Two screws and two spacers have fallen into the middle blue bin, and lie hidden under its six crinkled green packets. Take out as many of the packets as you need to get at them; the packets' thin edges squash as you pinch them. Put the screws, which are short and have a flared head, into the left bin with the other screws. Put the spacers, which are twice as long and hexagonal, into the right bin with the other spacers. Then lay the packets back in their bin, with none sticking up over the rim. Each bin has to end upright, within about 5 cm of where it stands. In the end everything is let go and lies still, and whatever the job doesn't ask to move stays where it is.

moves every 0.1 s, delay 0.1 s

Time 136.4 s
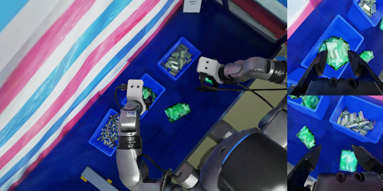C581 R549708300445583505525511596077e613658287 L499712283523587543597478493049e493663225

R527490521504499507500 L499515503498501501514
R529491521504499507500 L499506503500501501508
R530492522504499506500 L500499503501501500506
R517491517504499505500 L500496503
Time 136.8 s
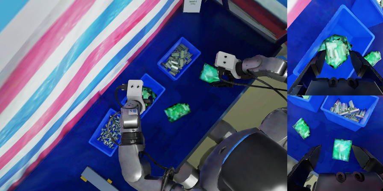C581 R564708305440580504525513596077e621652280 L499717284523588541597478493057e494664226

R505492512503499503500 L501495502
R498494506502499502500 L501480502502500501500
R499496504 L502465502505500500500
R498496504 L505458503506501499500
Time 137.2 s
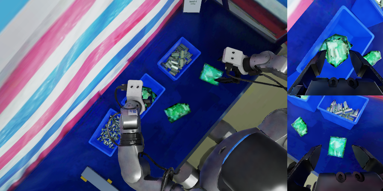C581 R565707307438579505523512596077e623651278 L498715283522588542598479493057e493663225

R499496503 L516466500507509498500
R499496504 L525475496507516499500
R499497503 L530486493507520499500
R498497503 L532494493506522499500
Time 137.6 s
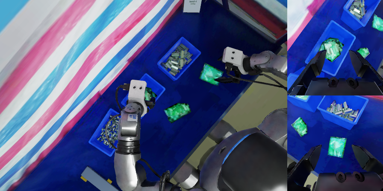C581 R565707307438578505523512596077e623651278 L502705282527585546596480481057e491660222

R498497503 L530499492505522500505
R499497503 L527501492505522501505
R499497503 L527502491505522501505
R499497503 L527502491505522501500
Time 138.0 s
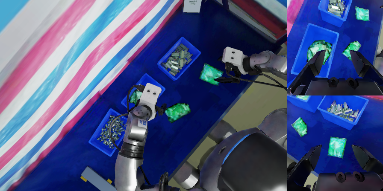C581 R565707307438578505523512597077e622651278 L512704278539582541588480456061e490660219

R499497503 L527502491505522501500
R499497503 L527502491505521500500
R499497503 L524501492505520500505
R499497503 L521501494505517500505
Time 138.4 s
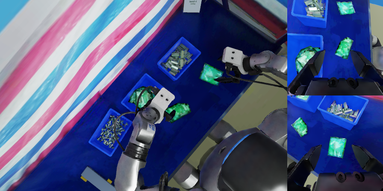C581 R565707308438578505523512597077e622651278 L522706274549580534574483434064e490660218

R500498502 L518501495504514501500
L511499498503509501500
L510499498503508500500
L510498499503507500500
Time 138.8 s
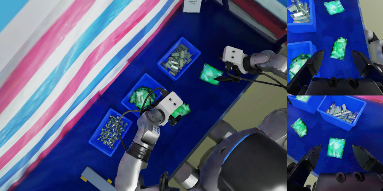C581 R565706308438578506523511597077e622651278 L527707272553580529563485424067e490660219

L510498500503507500500
L510499499502507501500
L510499500502507500500
L510499499503507500500
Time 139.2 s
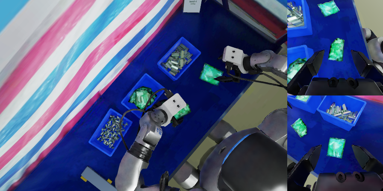C581 R565706308438578506523511597077e622651278 L529707271555579526557486419067e490661219

L507498501503506500500
L505497501502504500500
L503498502
L502497503
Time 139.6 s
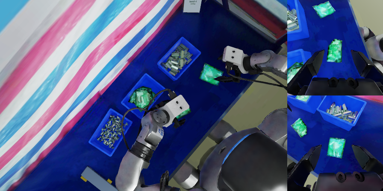C581 R565706308438578506523511597077e623651278 L531707270557579524553487416067e490661219

L502497503
L501497503
L501497503
L501497503
L501497503
L501497503
L501498503
L501499502
L500499502
